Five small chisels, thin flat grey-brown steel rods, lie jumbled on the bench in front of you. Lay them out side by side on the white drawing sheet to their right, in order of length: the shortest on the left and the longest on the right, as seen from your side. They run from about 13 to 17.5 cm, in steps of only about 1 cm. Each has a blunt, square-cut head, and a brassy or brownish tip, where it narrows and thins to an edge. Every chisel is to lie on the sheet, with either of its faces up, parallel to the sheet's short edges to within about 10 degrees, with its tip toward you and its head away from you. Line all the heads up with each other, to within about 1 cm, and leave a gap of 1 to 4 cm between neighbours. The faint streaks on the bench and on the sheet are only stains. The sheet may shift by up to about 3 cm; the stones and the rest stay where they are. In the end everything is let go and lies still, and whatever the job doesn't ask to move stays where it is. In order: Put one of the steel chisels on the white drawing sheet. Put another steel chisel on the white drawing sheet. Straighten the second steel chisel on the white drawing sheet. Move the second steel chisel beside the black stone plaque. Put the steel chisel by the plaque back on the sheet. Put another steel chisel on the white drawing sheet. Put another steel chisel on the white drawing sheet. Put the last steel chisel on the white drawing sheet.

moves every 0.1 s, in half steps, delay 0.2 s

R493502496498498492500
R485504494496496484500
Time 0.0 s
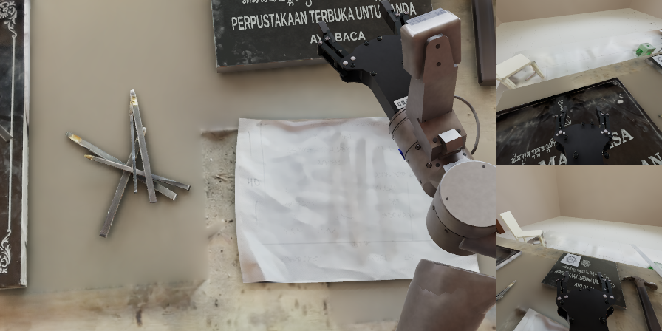C577 R529659335465527590593499536070e530654198 L364661324515556581598502480071e374653197

R469508486490490469494
R459510483486486460494
R444510477485478447490
R435512472482472439493
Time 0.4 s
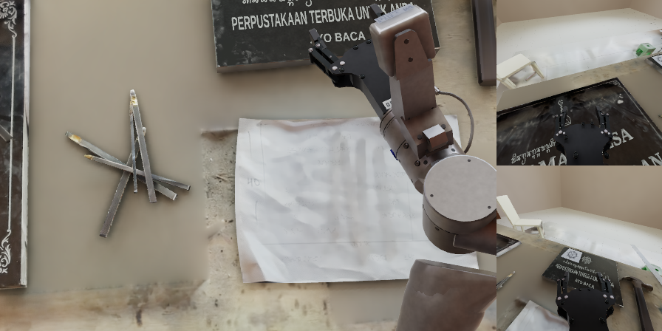C577 R526661333467537587590487540067e535652198 L364661324515556581598502480071e374653197

R426514468479464437488
R423512469477458436492
R424508472478452439488
R426506473477450440492
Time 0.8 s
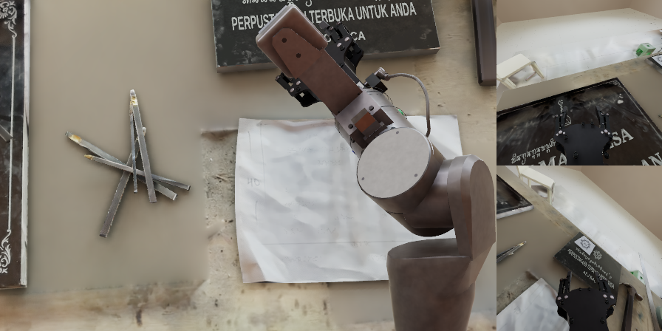C577 R514665327472563572569461561055e551646205 L364661324515556581598502480071e374653197

R431508476475448444488
R433504480476444446492
R436502483474442453488
R432502486473440459492
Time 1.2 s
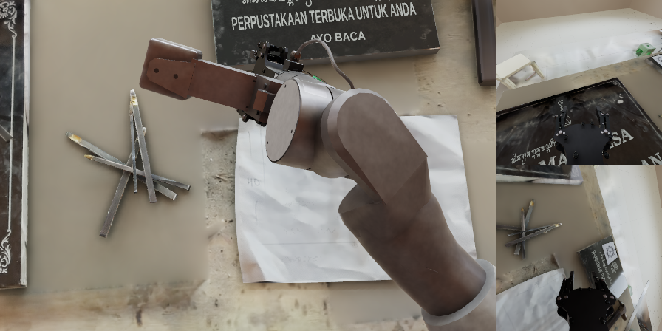C577 R498670319479586547523457587041e565633231 L364661324515556581598502480071e374653197

R434502487473440463489
R441502486470438464493e451346647
R449500491471442469491e436366622
R459496499477448475494e427388594
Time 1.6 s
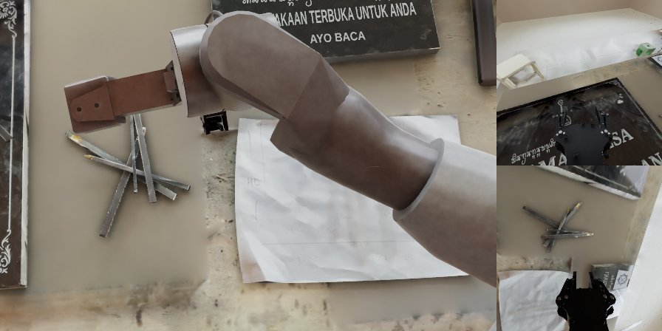C577 R484673312488597520476478595028e562615259 L364661324515556581598502480071e374653197

R471494506487466483494
R477498503490476489500
R487502499493488496500
R498500503
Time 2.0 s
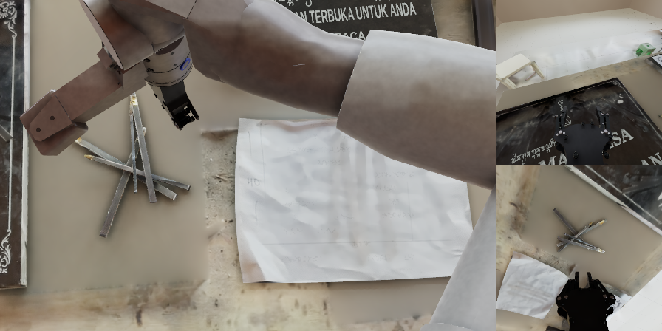C577 R476674310499600502446498584020e551597275 L364661324515556581598502480071e374653197

Re498490503
Re498490503
hold
hold
